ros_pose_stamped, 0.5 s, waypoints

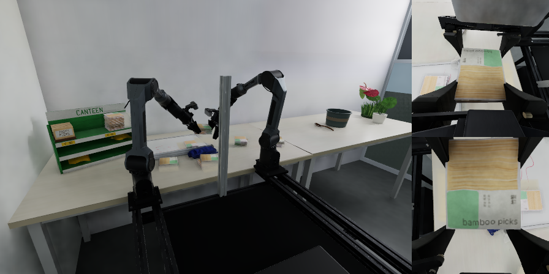R 241 -105 141, 4 42 -91, 99 -11 -1, 99. L 252 -21 174, -6 -67 -74, -99 10 -1, 70. Camera -714 328 519, 86 -36 -36, -38 -93 1
right_pose: {position: {x: 0.2414, y: -0.1048, z: 0.1405}, orientation: {x: -0.728, y: -0.651, z: -0.158, w: 0.148}}
right_gripper: {position: 0.0991}
left_pose: {position: {x: 0.2517, y: -0.0205, z: 0.1743}, orientation: {x: 0.624, y: -0.694, z: 0.244, w: 0.264}}
left_gripper: {position: 0.0696}

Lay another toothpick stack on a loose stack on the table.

right_pose: {position: {x: 0.2435, y: -0.2384, z: 0.1349}, orientation: {x: -0.879, y: -0.433, z: -0.169, w: 0.105}}
right_gripper: {position: 0.0998}
left_pose: {position: {x: 0.2806, y: 0.1047, z: 0.2229}, orientation: {x: 0.796, y: -0.476, z: 0.325, w: 0.183}}
left_gripper: {position: 0.0591}
